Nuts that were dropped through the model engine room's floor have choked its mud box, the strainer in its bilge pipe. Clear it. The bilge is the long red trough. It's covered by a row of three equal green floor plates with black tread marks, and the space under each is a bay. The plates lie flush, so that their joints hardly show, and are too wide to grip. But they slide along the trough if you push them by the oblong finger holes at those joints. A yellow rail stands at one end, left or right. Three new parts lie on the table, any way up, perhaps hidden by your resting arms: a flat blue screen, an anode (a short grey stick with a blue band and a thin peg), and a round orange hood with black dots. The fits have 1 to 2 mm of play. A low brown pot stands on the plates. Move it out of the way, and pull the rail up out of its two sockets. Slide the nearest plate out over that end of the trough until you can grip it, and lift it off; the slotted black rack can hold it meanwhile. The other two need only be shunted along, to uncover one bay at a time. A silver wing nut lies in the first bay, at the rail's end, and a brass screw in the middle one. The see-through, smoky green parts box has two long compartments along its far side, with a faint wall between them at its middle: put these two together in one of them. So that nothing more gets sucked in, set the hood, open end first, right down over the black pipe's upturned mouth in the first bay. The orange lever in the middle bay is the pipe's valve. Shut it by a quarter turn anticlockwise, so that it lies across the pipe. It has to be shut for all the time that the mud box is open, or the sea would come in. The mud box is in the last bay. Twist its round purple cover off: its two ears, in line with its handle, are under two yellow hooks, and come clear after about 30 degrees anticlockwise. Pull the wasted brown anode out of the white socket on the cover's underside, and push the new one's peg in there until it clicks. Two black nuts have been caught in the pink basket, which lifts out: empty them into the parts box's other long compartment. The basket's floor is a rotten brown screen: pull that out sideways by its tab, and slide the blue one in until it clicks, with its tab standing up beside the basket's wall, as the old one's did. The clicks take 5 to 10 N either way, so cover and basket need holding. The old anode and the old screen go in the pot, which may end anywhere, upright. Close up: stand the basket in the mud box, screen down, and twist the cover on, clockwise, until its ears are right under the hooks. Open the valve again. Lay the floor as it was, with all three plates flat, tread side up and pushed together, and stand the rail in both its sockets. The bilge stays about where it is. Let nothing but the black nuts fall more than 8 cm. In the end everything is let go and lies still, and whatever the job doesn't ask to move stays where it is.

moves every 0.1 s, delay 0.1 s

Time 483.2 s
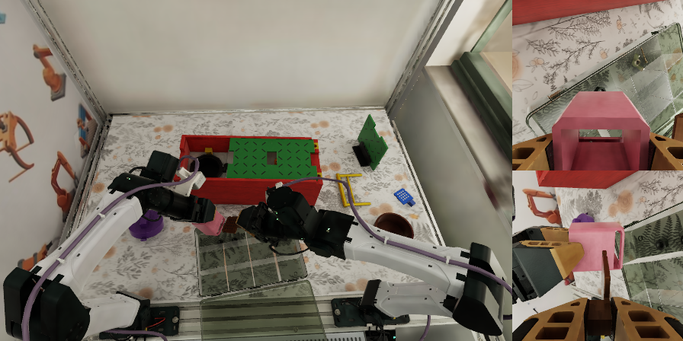C557 R491673328424558530556581483014 L468684338554584512583450475054

R499503501 L499503498
R498501501 L499503498
R498499502 L499503498
R498499502 L499503498
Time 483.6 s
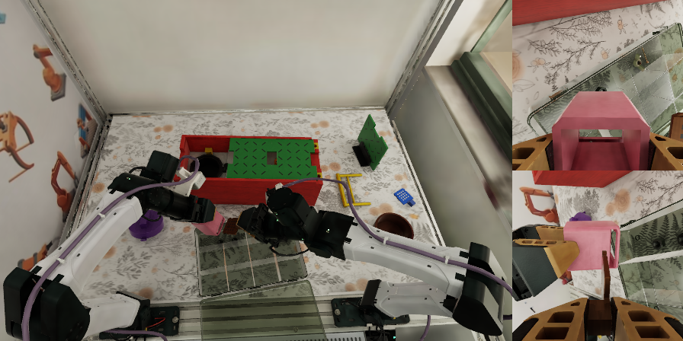C557 R491674328424559529556581484014 L468684338553584513583451475054

R499499501 L499503498
R499499502 L499503498
R499500502 L499503499
R499500502 L499502499
R499499501
